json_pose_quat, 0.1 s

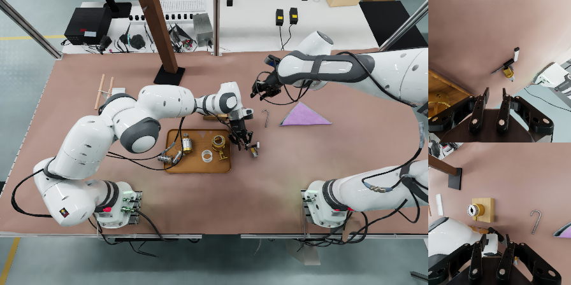R 453 -191 223, 0 41 -91, 1 -91 -41, 50. L 242 -133 55, -72 -26 -65, -12 -87 48, 36. Camera -53 17 935, 35 1 -94, -1 -100 -1
{"right": {"position": [0.453, -0.191, 0.223], "rotation": [0.209, -0.978, -0.003, 0.002], "gripper": 0.050}, "left": {"position": [0.242, -0.133, 0.055], "rotation": [0.208, 0.895, -0.152, -0.364], "gripper": 0.036}}

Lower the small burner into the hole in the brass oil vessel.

{"right": {"position": [0.453, -0.190, 0.223]}, "left": {"position": [0.249, -0.152, 0.061], "rotation": [0.207, 0.915, -0.016, -0.345]}}
